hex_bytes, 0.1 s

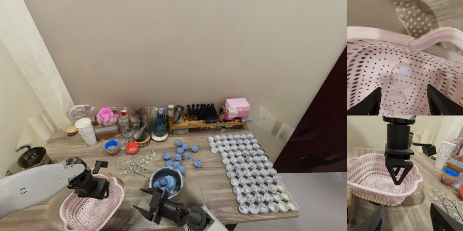R -133 619 277, -93 9 36, 33 -21 92, 54. L -310 688 324, 10 99 9, 98 -9 -18, 55. Base. Camera 748, -1 64 76, 100 2 0

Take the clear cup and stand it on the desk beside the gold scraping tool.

8008008008008008006148047F88288008008005FB800800800
